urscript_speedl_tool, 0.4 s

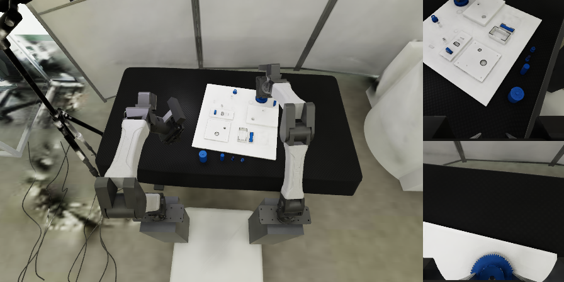R 252 923 747, -3 76 65, 100 0 5, 47. L -143 786 436, 61 75 26, 39 0 -92, 30. Camera 955, -1 88 47, 100 1 0

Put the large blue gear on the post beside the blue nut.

speedl(in_tool([0.000, 0.000, -0.001, 0.00, 0.00, 0.00]), a=5) # right
rq_move(95) # right
speedl(in_tool([0.000, 0.000, 0.000, 0.00, 0.00, 0.00]), a=5) # left
rq_move(152) # left
